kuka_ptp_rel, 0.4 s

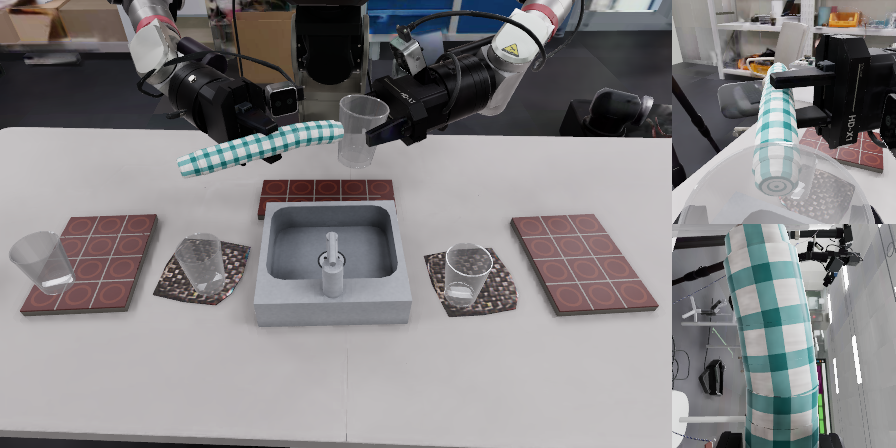R joints 5 -29 22 -114 41 -19 -125, 317 -68 271, 72 69 0, 1 -2 100, 32. L joints 2 42 -23 -116 -51 -31 21, 257 58 262, 44 -89 -10, -90 -44 0, 66. Camera 811 32 600, -72 -1 -69, -2 100 0

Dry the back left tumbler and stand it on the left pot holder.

R: PTP_REL {A1 -0.23, A2 0.10, A3 -0.01, A4 1.20, A5 2.80, A6 0.20, A7 -3.45}
R: GRIP(0.0)
L: PTP_REL {A1 0.36, A2 1.94, A3 0.18, A4 -2.82, A5 -0.09, A6 1.64, A7 -1.83}
L: GRIP(24.6)
